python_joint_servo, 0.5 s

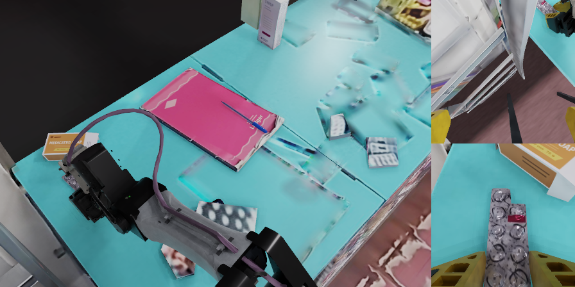R joints 46 163 140 -18 0 -1, 491 193 16, 53 55 -64, 72 -69 0, 35. L joints 12 78 97 -84 6 11, 273 351 307, 43 -1 -90, -1 -100 1, 94. Camera 68 -33 698, 61 -4 -79, -7 -100 0
right.servo_j([0.795, 2.838, 2.449, -0.315, -0.008, -0.011])
right.gripper.move(0.035)
left.servo_j([0.206, 1.356, 1.694, -1.472, 0.099, 0.189])
left.gripper.move(0.094)

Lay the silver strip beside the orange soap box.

right.servo_j([0.800, 2.850, 2.458, -0.293, 0.000, -0.004])
right.gripper.move(0.029)
